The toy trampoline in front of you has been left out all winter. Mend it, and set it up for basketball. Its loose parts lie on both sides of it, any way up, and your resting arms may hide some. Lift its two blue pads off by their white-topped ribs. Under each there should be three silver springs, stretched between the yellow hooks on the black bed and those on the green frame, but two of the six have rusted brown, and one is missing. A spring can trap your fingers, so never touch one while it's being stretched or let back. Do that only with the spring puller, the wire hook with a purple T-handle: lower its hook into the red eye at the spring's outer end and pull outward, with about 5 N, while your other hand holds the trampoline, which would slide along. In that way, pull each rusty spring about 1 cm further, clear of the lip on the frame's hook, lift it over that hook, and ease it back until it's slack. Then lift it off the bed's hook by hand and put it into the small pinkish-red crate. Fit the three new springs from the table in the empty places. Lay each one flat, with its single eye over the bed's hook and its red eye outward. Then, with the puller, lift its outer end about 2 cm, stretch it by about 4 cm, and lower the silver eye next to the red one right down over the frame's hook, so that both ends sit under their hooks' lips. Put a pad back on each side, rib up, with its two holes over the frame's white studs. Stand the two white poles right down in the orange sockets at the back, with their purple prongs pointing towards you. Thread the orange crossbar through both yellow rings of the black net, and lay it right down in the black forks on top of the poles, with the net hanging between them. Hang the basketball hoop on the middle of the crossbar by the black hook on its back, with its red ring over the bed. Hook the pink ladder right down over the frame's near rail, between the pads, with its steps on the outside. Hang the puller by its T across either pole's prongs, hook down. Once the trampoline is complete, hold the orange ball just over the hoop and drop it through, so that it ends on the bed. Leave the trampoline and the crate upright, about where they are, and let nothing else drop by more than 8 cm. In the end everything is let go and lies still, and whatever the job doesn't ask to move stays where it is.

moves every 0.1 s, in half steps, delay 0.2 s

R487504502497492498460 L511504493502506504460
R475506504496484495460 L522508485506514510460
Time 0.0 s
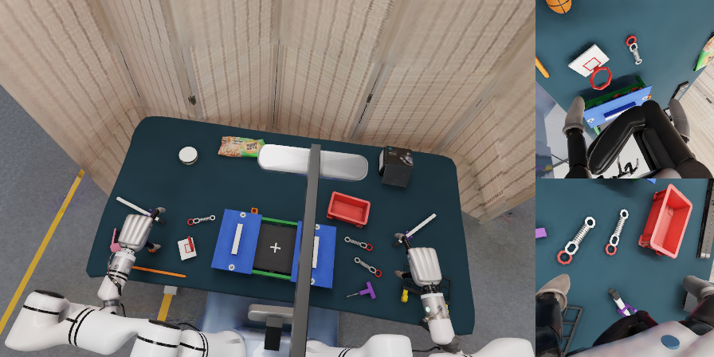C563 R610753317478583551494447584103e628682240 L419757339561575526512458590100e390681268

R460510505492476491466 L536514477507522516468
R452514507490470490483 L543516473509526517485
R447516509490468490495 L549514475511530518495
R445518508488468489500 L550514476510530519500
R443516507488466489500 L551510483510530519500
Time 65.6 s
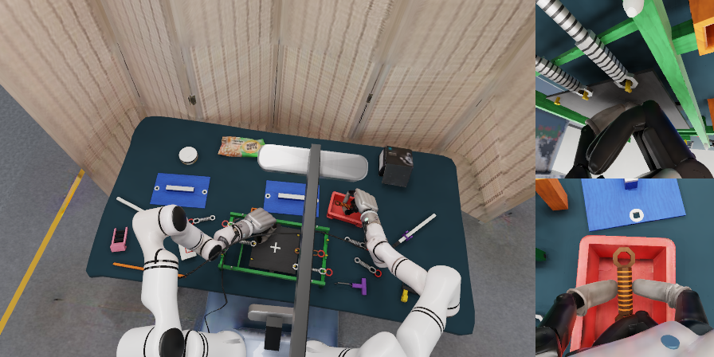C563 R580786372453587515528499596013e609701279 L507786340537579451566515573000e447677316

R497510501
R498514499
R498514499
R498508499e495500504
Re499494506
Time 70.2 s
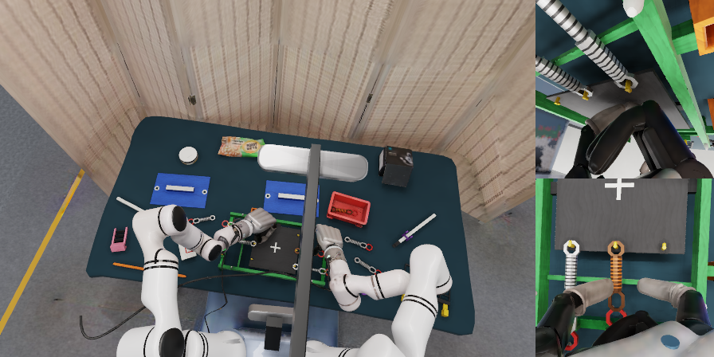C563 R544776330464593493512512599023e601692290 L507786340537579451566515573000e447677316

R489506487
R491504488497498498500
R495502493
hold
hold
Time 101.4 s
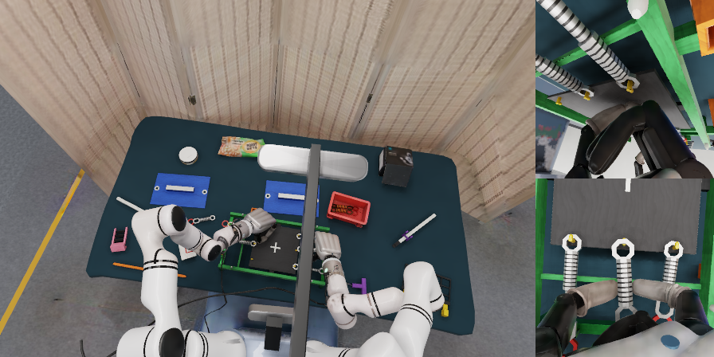C563 R544780327466594504509499600012e602706282 L506786340537579451566515573001e446677316

R486508501
R486508501
R488508500500498500492
R492504498
R497502498
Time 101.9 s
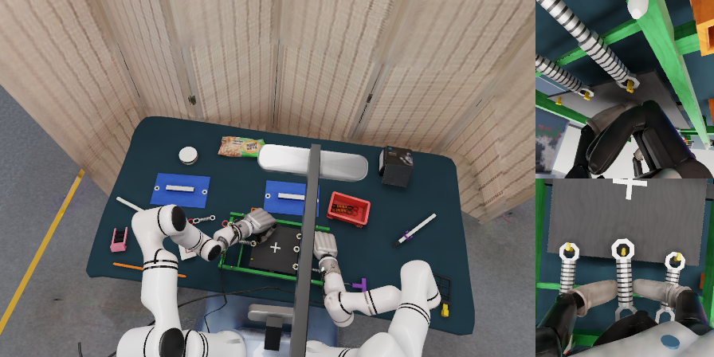C563 R541781328466594503507500600012e600707283 L506786340537579451566515573001e446677316

R498502496
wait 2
R499506497
R501510498
R501510498
R501510498
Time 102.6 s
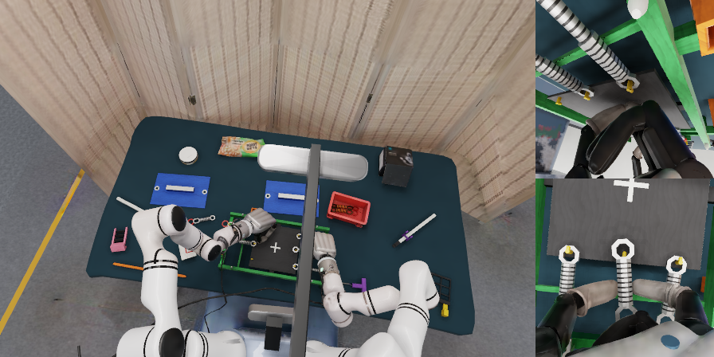C563 R541783328466594503506500600012e600708283 L506786340537579451566515573001e446677316

R498512499
R500516500
R498514499
R500516496
R504514493
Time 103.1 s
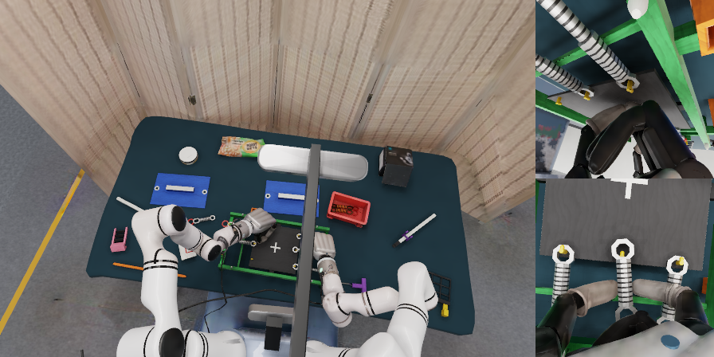C563 R541784329466594504507498600012e600709283 L506786340537579451566515573001e446677316

R508512491
R512510491
R515510490
R512508491
R505502498
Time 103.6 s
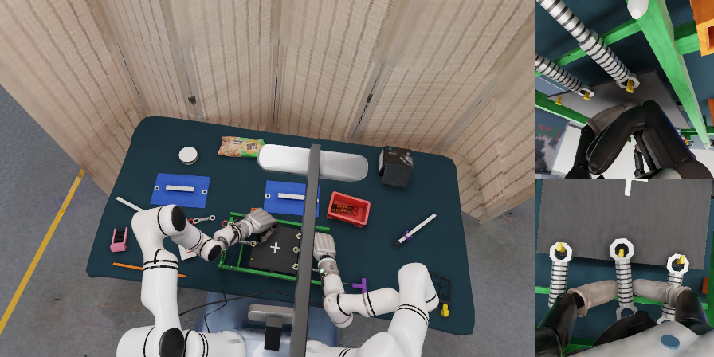C563 R542786328466594503506499600012e600709282 L506786340537579451566515573001e446677316

R505502498
R505502498
R505504498
R505504498
R505502498
R505502498
R503502499
R500502500
R500502500498500499514
R500500500498500499509
R503496499500500500513
R500492500502500501510
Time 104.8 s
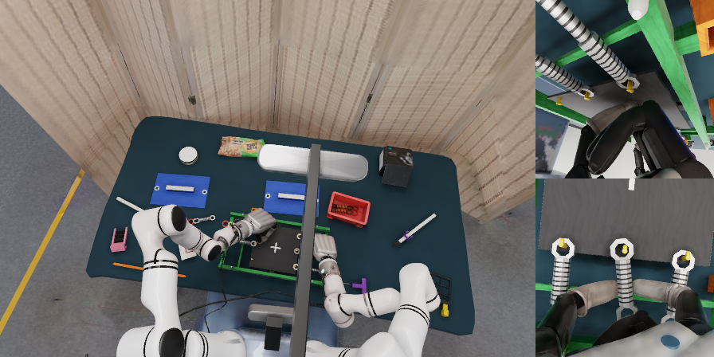C563 R542786327466594502506500600014e601708282 L506786340537579451566514573001e446677316

R498476503502498501506
R498462503
R498456508
R497458505
R513468501504500498508
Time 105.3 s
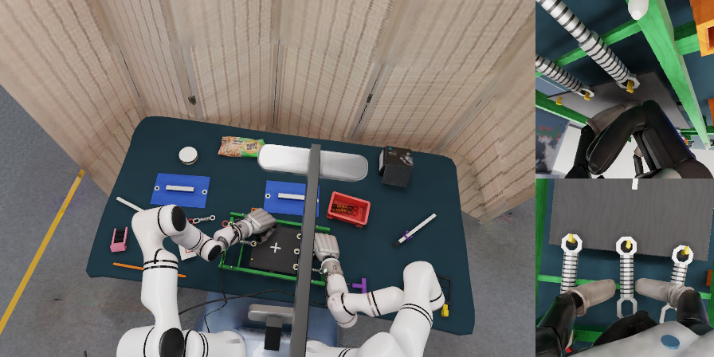C563 R544781327467594501506501600018e603705282 L506786340537579451566514573001e446677316

R531478494504498493508
R551486487506498490505
R562488484508496486500
R556492486507498488500
R554492487507498488500
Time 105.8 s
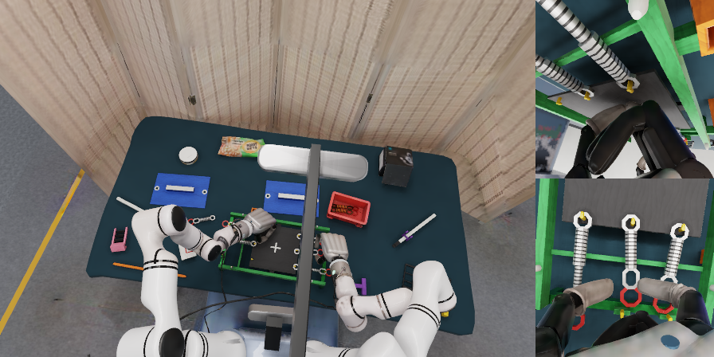C563 R554777324474597503504498600023e608700280 L506786340537579451566514573001e446677316

R558492482508496486500
R564492481507496483500
R560494479507498483500
R558496478507498483500
R558500475507498483500
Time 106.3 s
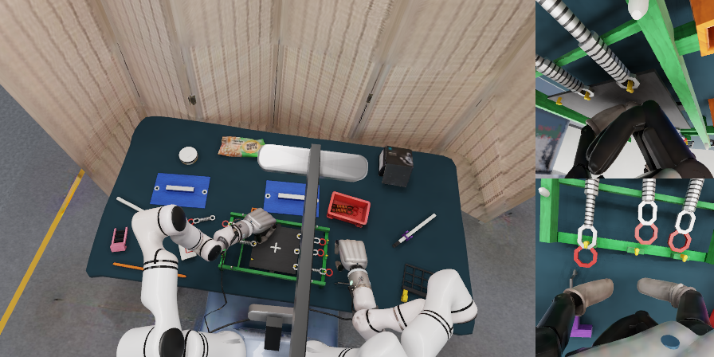C563 R570776319488599508502492600023e614697274 L506786340537579451566514573001e446677316

R553508470504500484500
R548518463501504487500
R536518465499504490500
R521524466496506495500
R510526471495508502500
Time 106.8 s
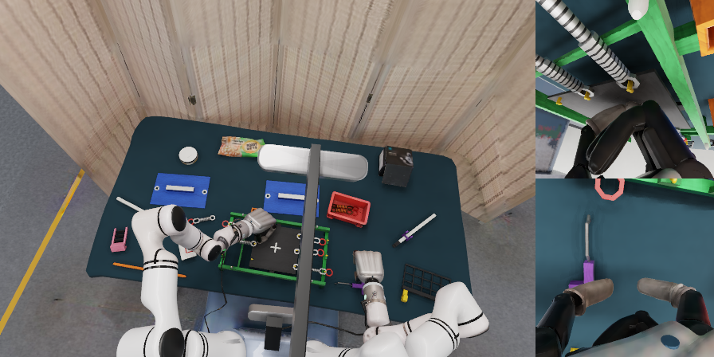C563 R585780309503600508503491600023e618698267 L506786340537579451566514573001e446677316

R506526473494506503500
R505522480495504504500
R499518486496504502500
R496514491496502502500
R494512494498502503500
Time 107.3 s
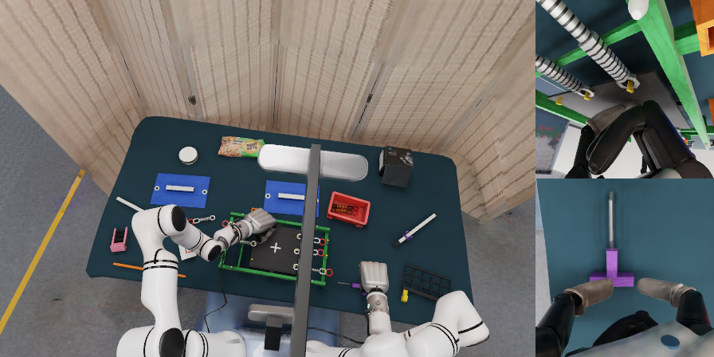C563 R588786303503600503509497600023e618701264 L506786340537579451566514573001e446677316

R495510497498502503500
R493510496497502505500
R493510496
R495510497498502503500
R494508499
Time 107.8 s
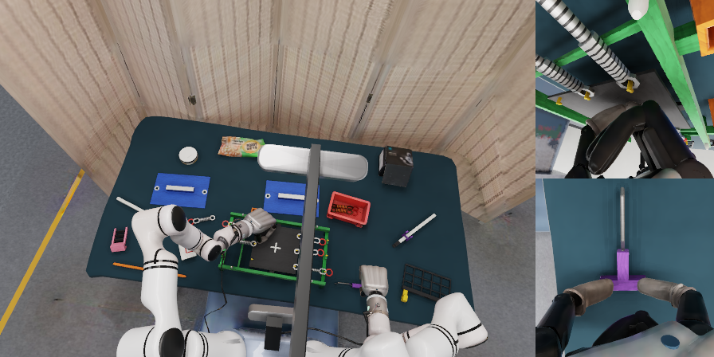C563 R589789300502600500511500599023e618702263 L506786340537579451566514573001e446677316

R491502504
R491498504
R491498504
R490498506
R490498506
R493498505
R496500502
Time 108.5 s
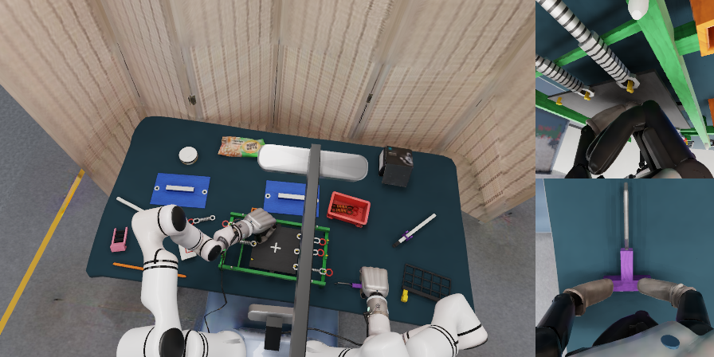C563 R589790300501600499512501599023e618702262 L506786340537579451566514573001e446677316

R496500502
hold
hold
hold
hold
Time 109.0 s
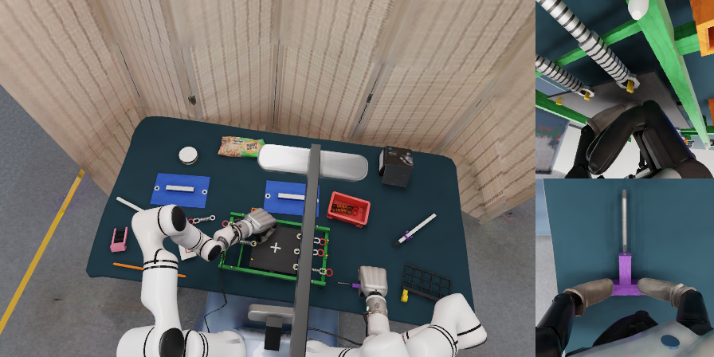C563 R588790300500600500512500599023e618703262 L506786340537579451566514573001e446677316

R502508501
R502518501
R499526497
R499532497499502502500
R499530497
R499526497
R498518499
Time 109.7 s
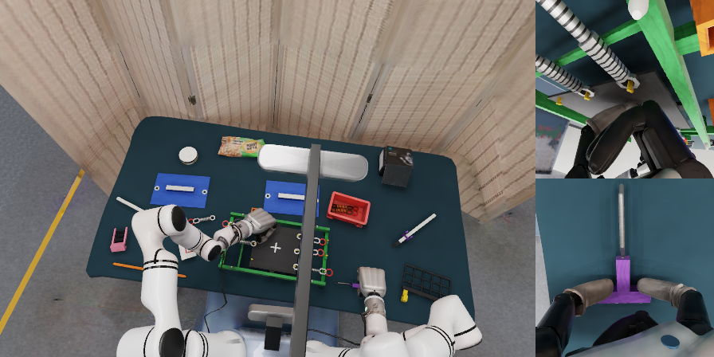C563 R588796301500600500512500599023e616706262 L506786340537579451566514573001e446677316

R497512498
R499508497500500500492
R499508497500500500492
R499506497500500500479
R498504496499500502482
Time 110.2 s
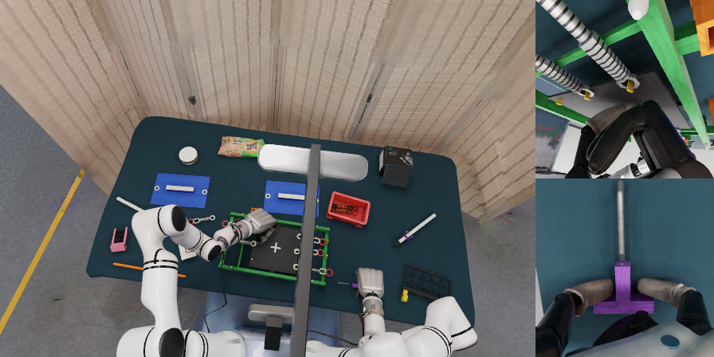C563 R588799301501600500512500599021e616708262 L506786340537579451566514573001e446677316

R499502497499500502492
R500502496499500502492
R500502496500500500492
R500502496
R499484497
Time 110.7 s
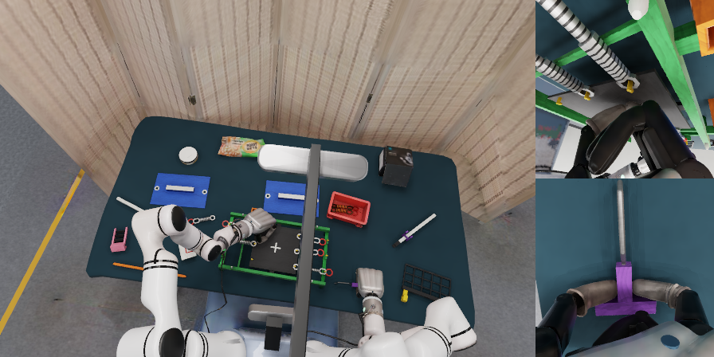C563 R588799301500600501512499599012e616707262 L506786340537579451566514573001e446677316

R499466497
R505456503
R506454506
R504472505
R504488505
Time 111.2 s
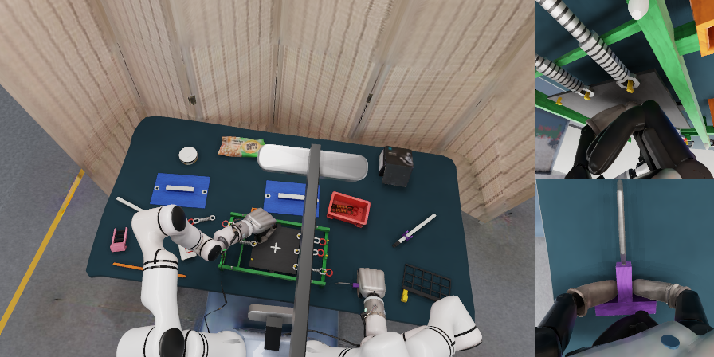C563 R588792300500600499512501599012e617705262 L506786340537579451566514573001e446677316

R502496504
R502496504
R501496503
R501496503
R501498503
hold
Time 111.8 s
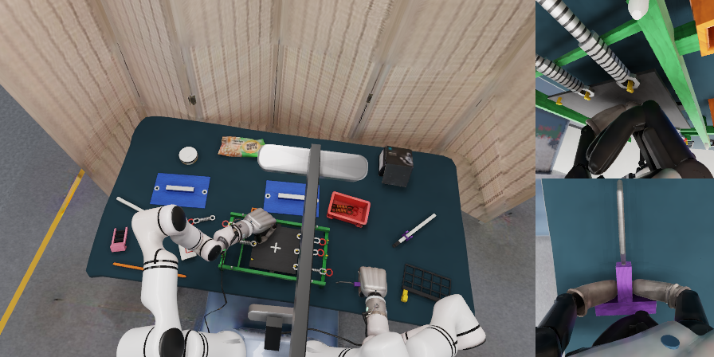C563 R588790300500600500512500599012e618703262 L506786340537579451566514573001e446677316

hold
R501484503
R502470501
R507458508
R509454517503500499493
R502460540507500499493
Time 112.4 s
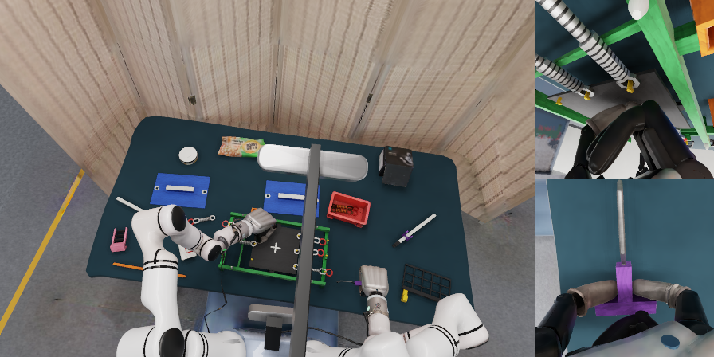C563 R588785301500600500512500599012e619700264 L506786340537579451566514573001e446677316

R494472556509500500493
R474484561507500504493
R461494556501500507493
R456500549500500509493
R462506538500502509493
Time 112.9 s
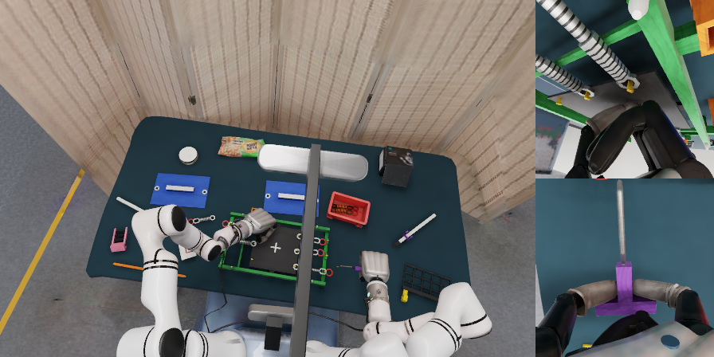C563 R584778315497600506513495599012e617696270 L506786340537579451566514573001e446677316

R469512526497504510493
R473512519495502509493
R478510515496502507493
R481510512497502505493
R487508507
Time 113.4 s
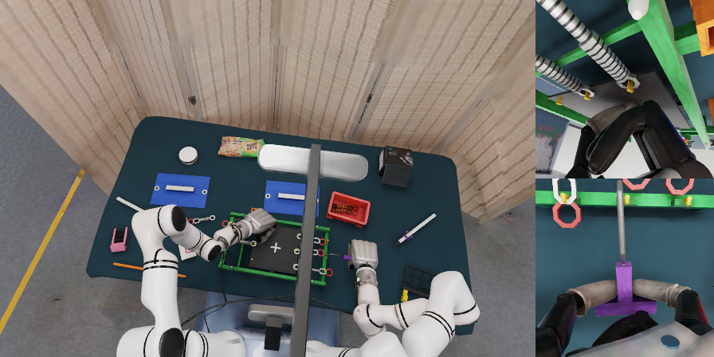C563 R578780321491600504515497599012e614696274 L506786340537579451566514573001e446677316

R490508506498500503493
R491510504499500506493
R490512506
R491514504498502503493
R489512503
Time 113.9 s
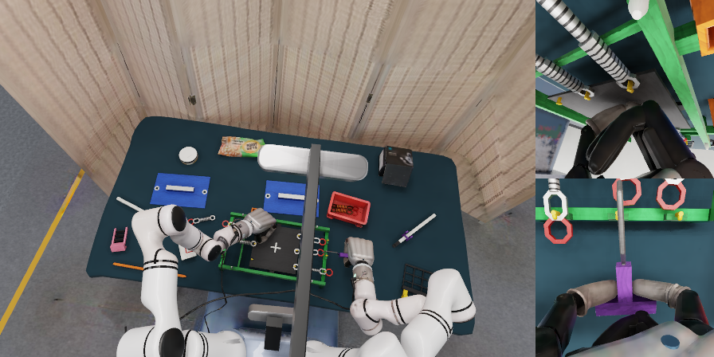C563 R575782323488599503516499599012e613697276 L506786340537579451566514573001e446677316

R493508501
R496504500
hold
hold
hold
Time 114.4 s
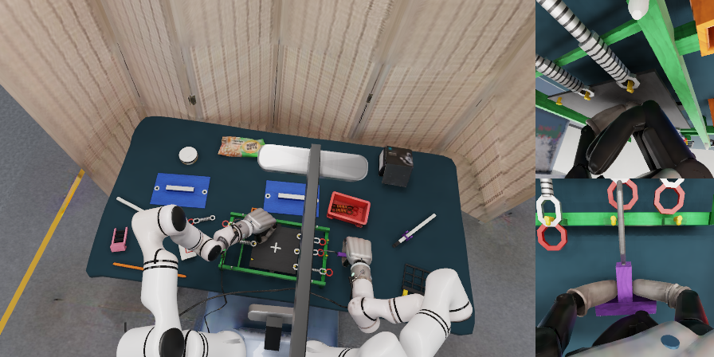C563 R574784324487599503517500599012e612698276 L506786340537579451566514573001e446677316

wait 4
R500506500499502502493
R500510500499504502493
R503516499498504496493
R505518498497502494493
R504516500498502492493
R504514500499500490493
R505504498499500490493
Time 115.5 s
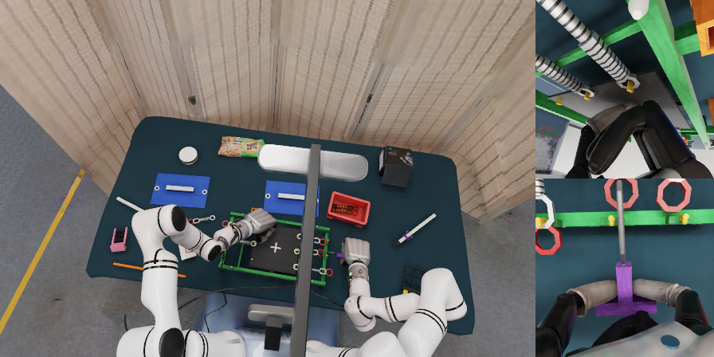C563 R575788324491600501519501598012e610701278 L506786340537579451566514573001e446677316

R511496497500500488493
R513490498498500487493
R511486497498500487493
R510478499499502486493
R507474499497502485493
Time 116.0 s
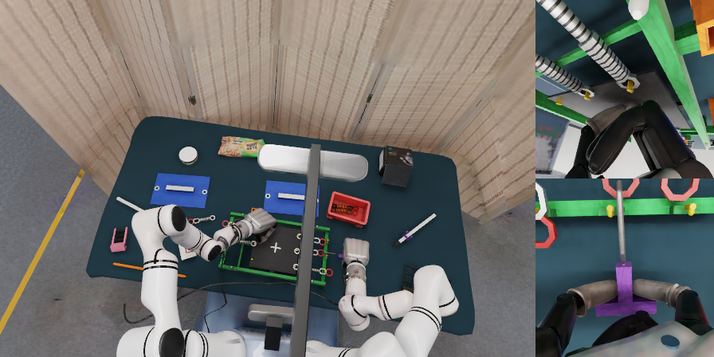C563 R577787323500600500519501598012e607702280 L506786340537579451566514573001e446677316

R505472498497500485493
R508472498497500485493
R513476493499502486493
R516478493500502488493
R524488490499500493493
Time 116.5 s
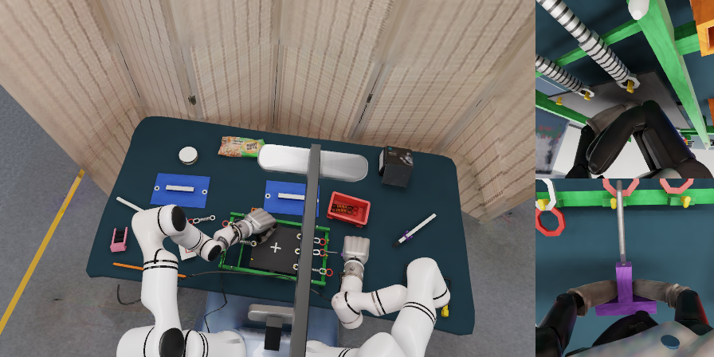C563 R578780323513599497519500598012e604701283 L506786340537579451566514573001e446677316

R530496492501500498493
R535502490501502503493
R535504490
R535502490500502500493
R534502489500502500493
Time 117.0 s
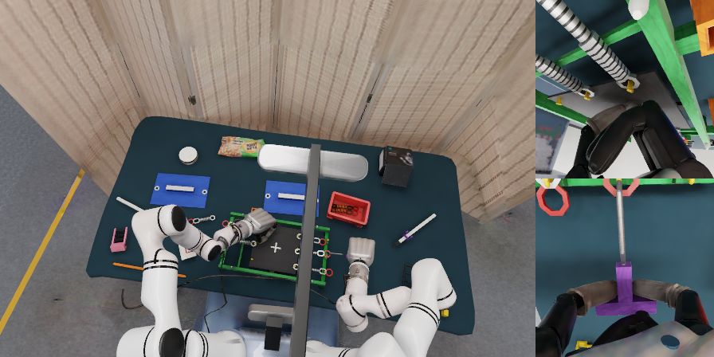C563 R582780321512599498519500598012e607699282 L506786340537579451566514573001e446677316

R526506491501500503493
R516512495501500503493
R515516497501502503493
R514516499502502505493
R514512496
